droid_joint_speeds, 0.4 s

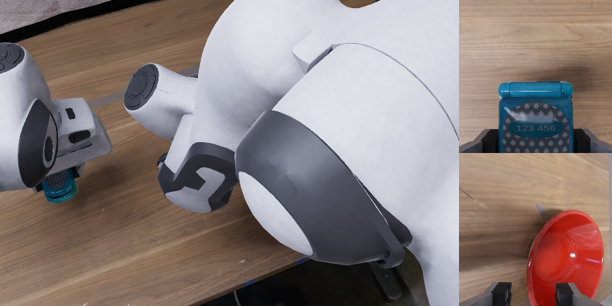R joints 39 25 -25 -131 -29 138 89, 483 -194 89, -5 -52 -85, -6 -85 52, 36. L joints -7 23 -8 -124 6 146 25, 546 110 121, -1 1 -100, 2 -100 -1, 52. Camera 22 29 883, 50 -22 -84, -40 -92 0

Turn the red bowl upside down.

[0.00, 0.00, 0.00, 0.00, 0.00, 0.00, 0.00, 0.53, -0.02, 0.00, 0.03, 0.00, -0.01, 0.01, 0.01, 0.40]
